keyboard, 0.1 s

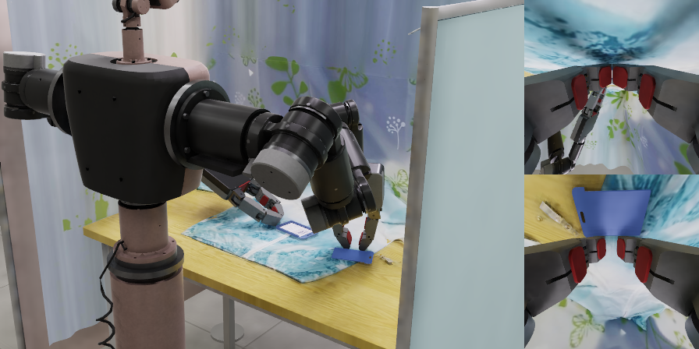R 246 734 1563, 11 94 33, -95 1 30, 26. L 53 733 1717, 76 50 -41, 47 1 88, 3. Camera 752, 0 33 95, 100 0 0

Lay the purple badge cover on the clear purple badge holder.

R> s1 x1 L> x1
